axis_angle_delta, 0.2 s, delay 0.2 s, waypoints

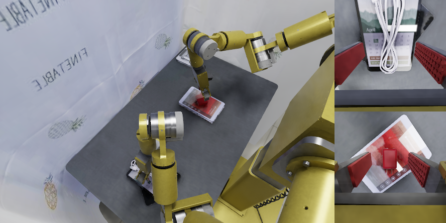R 397 -150 101, -17 -21 -96, -78 62 0, 59. L 372 280 91, 0 0 -100, 0 -100 0, 76. Camera 187 444 876, 32 -44 -84, -82 -58 0

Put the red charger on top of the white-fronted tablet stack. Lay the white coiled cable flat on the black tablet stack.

done
